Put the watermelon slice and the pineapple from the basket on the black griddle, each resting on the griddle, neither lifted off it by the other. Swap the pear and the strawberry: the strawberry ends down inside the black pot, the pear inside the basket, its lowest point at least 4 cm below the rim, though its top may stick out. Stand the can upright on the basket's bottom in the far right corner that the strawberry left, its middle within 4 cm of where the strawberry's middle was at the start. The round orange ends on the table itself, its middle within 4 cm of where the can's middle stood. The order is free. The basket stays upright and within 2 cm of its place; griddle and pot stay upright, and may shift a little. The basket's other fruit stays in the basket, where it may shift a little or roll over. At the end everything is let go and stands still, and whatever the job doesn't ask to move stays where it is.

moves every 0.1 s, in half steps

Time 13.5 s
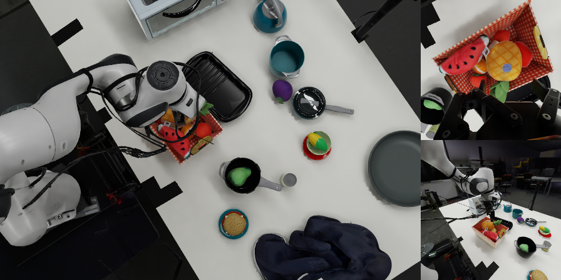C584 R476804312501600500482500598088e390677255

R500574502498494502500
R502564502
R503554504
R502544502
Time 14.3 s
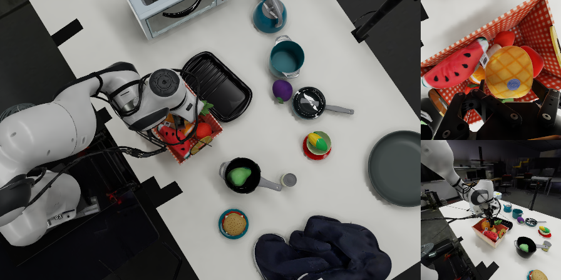C584 R474817312500600501481499598088e397679259

R506530501
R506528501
R506530501
R506528501
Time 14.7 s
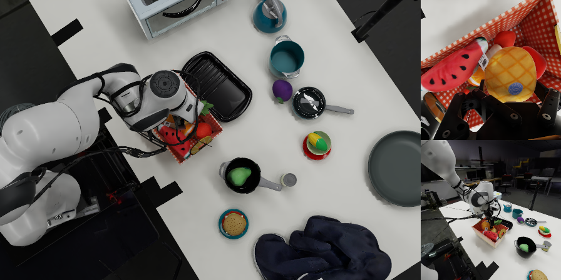C584 R474820312500600501481499598088e399680260

R506522501
R506516501
R506512501
R508510501
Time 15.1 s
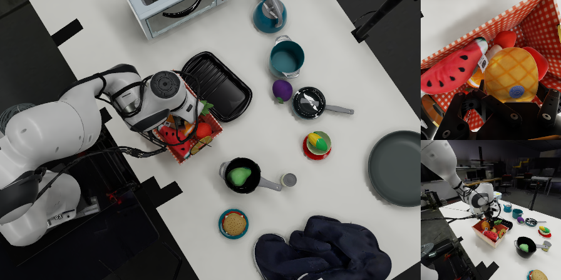C584 R474821312500600501480499598088e400680260

R508508501
R508506501
R508504501498500500460
R508500501500500500460
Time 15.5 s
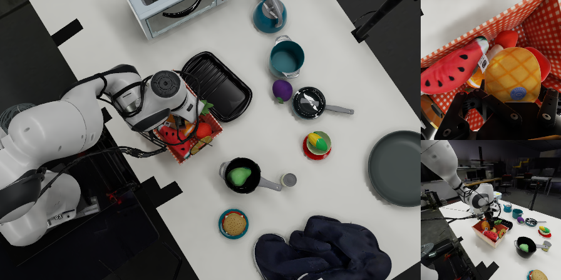C584 R474822312500600500479500598080e401680261

R506500501500500500460
R504498499500502500460
R504500499500502500460
R502500498500502500460
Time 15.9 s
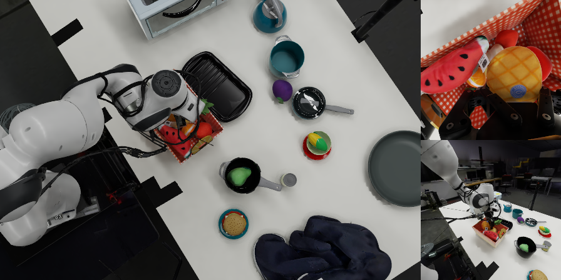C584 R475822313500600500479500598070e401681261

R502500498498500500460
hold
hold
hold
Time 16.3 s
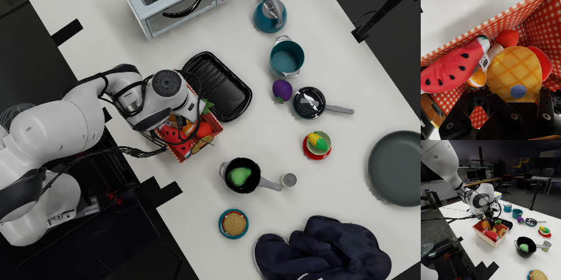C584 R475822313500600500479500598070e401681261

hold
hold
hold
hold
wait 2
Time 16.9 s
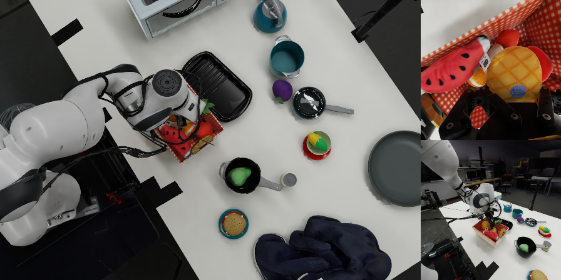C584 R475822312500600499479501598070e401681261

R498478500
R498456500
R498426500
R496400501
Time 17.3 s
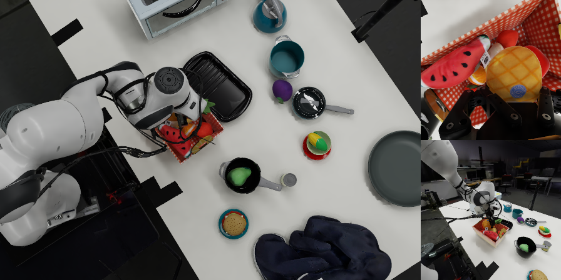C584 R476818313499600498479501598070e399680260

R507370503
R515352505
R546360516504498499490
R571380523504496499490
